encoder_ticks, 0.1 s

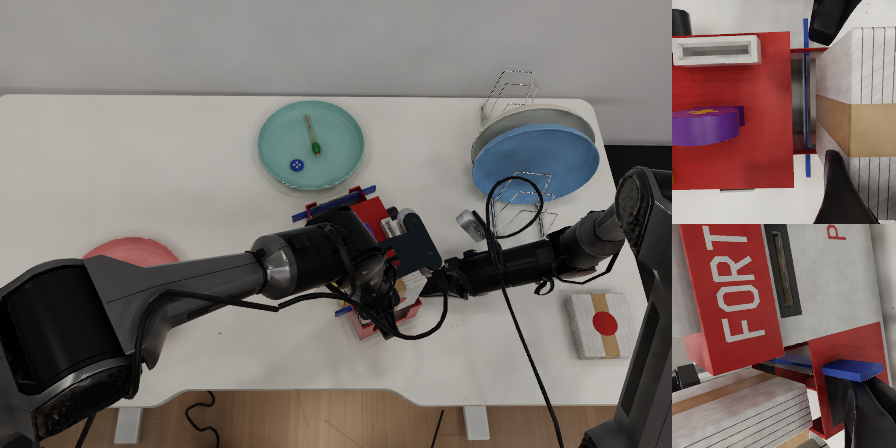R joints -8 136 -51 75 61 -82, 281 -158 59, -6 85 -53, 3 -53 -85, 3. L joints -57 116 -81 1 44 10, 236 -70 162, 10 -22 -97, -92 -39 -1, 28. Camera -2 1 854, 44 -2 -90, -1 -100 2
1960,3591,1465,2905,2737,1113,3,1394,3370,1131,2055,2552,2156,28

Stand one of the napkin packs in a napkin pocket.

1960,3591,1465,2905,2737,1113,2,1395,3382,1138,2054,2531,2157,22
